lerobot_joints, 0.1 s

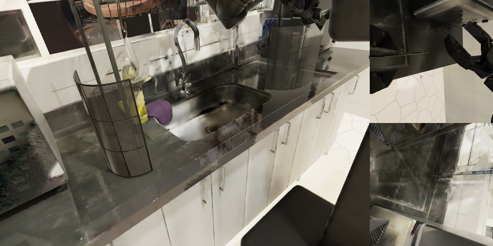R joints 34 -9 -60 -137 -4 39 75, 264 -452 278, 75 30 -60, 38 -93 1, 103. L joints -55 12 -76 -122 60 60 4, 194 -260 275, -11 -77 -62, -99 12 2, 28. Camera -272 788 462, 71 -47 -53, -60 -80 -10
{"right_j1.pos": 34.3, "right_j2.pos": -8.6, "right_j3.pos": -59.6, "right_j4.pos": -137.0, "right_j5.pos": -3.7, "right_j6.pos": 39.4, "right_j7.pos": 74.7, "right_grip.pos": 100, "left_j1.pos": -55.3, "left_j2.pos": 12.4, "left_j3.pos": -76.4, "left_j4.pos": -121.9, "left_j5.pos": 60.4, "left_j6.pos": 59.9, "left_j7.pos": 3.8, "left_grip.pos": 27}

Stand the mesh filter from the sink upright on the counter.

{"right_j1.pos": 34.3, "right_j2.pos": -8.6, "right_j3.pos": -59.6, "right_j4.pos": -137.0, "right_j5.pos": -3.7, "right_j6.pos": 39.4, "right_j7.pos": 74.7, "right_grip.pos": 100, "left_j1.pos": -57.1, "left_j2.pos": 15.3, "left_j3.pos": -70.8, "left_j4.pos": -127.0, "left_j5.pos": 66.5, "left_j6.pos": 64.1, "left_j7.pos": 5.1, "left_grip.pos": 43}
